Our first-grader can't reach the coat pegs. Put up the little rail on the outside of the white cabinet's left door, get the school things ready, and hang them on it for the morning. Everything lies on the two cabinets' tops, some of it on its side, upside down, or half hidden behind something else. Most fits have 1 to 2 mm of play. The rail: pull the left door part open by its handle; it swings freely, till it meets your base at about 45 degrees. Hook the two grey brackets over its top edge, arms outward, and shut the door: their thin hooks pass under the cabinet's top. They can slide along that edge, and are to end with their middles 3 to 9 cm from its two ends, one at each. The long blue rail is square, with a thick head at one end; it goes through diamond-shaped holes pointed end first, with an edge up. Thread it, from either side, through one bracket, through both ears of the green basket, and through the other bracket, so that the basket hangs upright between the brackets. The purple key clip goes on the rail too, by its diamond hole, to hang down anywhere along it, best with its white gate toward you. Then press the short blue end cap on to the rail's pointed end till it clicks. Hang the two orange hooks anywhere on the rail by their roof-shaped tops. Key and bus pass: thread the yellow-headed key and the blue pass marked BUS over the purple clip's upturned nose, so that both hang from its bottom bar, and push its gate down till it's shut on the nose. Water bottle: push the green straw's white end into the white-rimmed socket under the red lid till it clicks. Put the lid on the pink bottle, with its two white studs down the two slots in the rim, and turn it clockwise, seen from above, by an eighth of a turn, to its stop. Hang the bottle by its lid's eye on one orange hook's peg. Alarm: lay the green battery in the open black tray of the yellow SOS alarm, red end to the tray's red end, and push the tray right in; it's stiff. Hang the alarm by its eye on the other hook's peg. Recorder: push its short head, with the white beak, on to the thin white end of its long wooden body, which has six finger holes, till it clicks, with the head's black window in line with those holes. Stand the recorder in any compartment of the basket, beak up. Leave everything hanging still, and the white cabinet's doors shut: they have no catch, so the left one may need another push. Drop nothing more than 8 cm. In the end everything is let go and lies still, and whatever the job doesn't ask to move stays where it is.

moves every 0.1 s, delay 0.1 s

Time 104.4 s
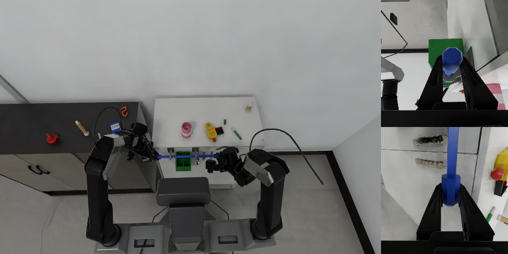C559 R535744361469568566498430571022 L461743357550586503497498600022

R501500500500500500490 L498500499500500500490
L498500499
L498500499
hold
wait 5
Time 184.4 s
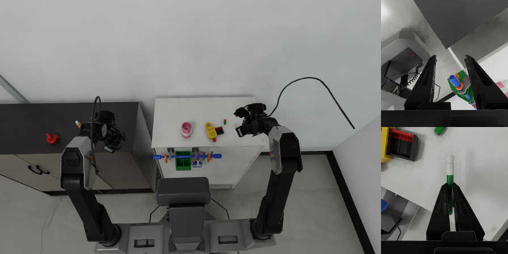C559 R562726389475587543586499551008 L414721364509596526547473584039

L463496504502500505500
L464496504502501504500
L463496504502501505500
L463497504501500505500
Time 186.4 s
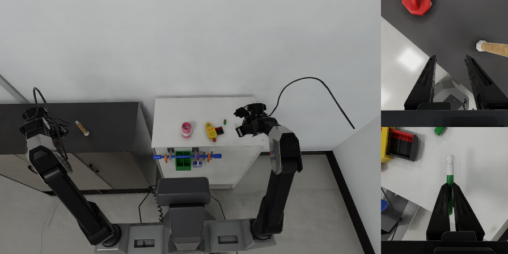C559 R562726389475587543586499551008 L344716371476590536571491570039

L478500503500502504500
L481501502500502504500
L480500503500503505500
L478500503500502505500
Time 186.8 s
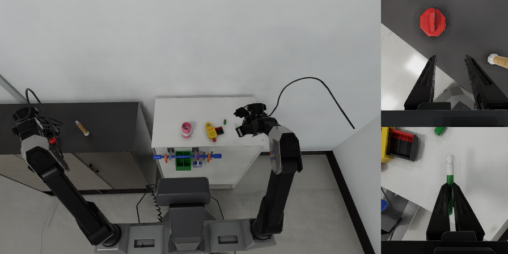C559 R562726389475587543586499551008 L334715371471588537575497567039

L485501502500501503500
L490504502
L492506503500500501500
L493508503
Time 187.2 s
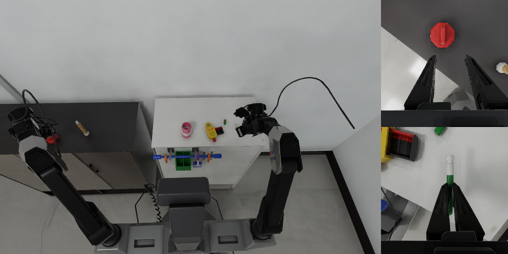C559 R562726389475587543586499551008 L331716372469587537575499566039

L494507503500501501500
L494506503
L494506503500501501500
L494506503
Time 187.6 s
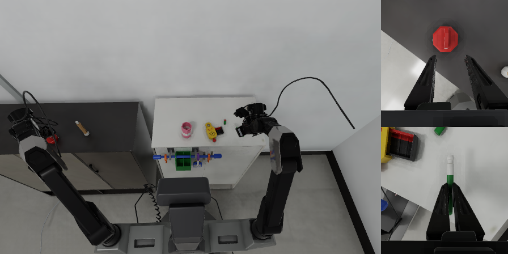C559 R562726389475587543586499551008 L328719373468587537576500565039

L495504503
L497502502
hold
hold
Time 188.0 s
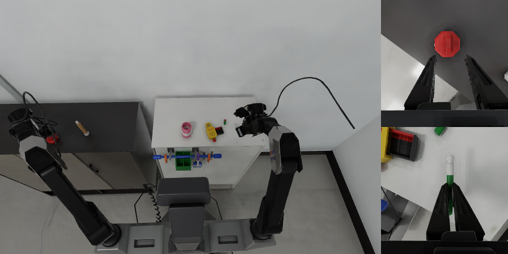C559 R562726389475587543586499551008 L327719374467587538576500565039

hold
L497512504500500500489
L493522509500500500489
L493526510500500500493
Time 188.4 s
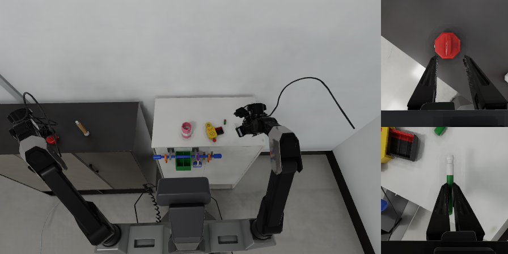C559 R562726389475587543586499551008 L325723376467586538576500565029

L495523509
L496516508
L496513507
L497508505500500500472
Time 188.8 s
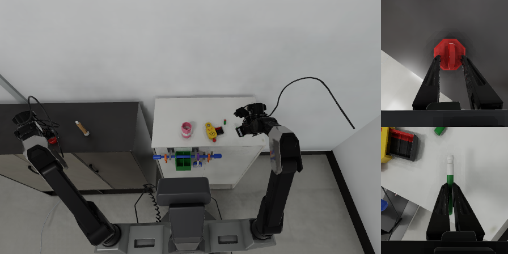C559 R562726389475587543586499551008 L323730378467587538576500565022

L499504503500500500472
L500500502500499500485
L500499501501499500495
L500499501501500500495
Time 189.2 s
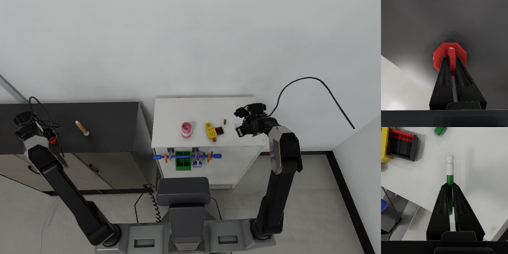C559 R562726389475587543586499551008 L322731378467587538576500565006

L501499501500500500495
L503488497
L504475494
L504467493
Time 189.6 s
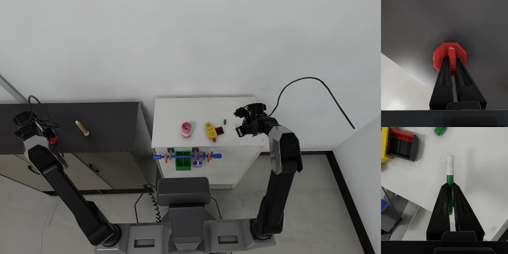C559 R562726389475587543586499551008 L324729376469588536576500565006

L504463494503500502495
L503475497
L501489499
hold
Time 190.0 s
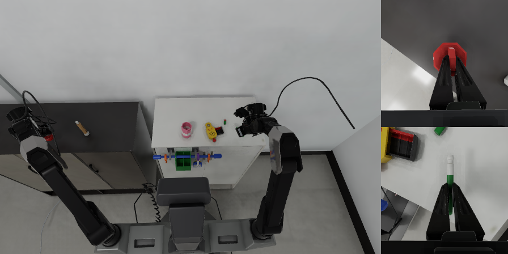C559 R562726389475587543586499551008 L325718376466586539576500565006

hold
hold
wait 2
R486499495502498504493 L514497498499504497495
R472497490503496508493 L529495496499507493495
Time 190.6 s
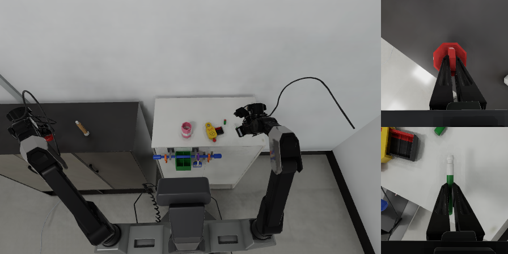C559 R559725388472585544586502552008 L328719375470587539577498564006

R465497486503494509493 L537493494499508492495
R465496487503494509493 L539491495499509493495
R466496487503495509493 L539492494499509493495
R466496486503494510493 L539493494500509492495
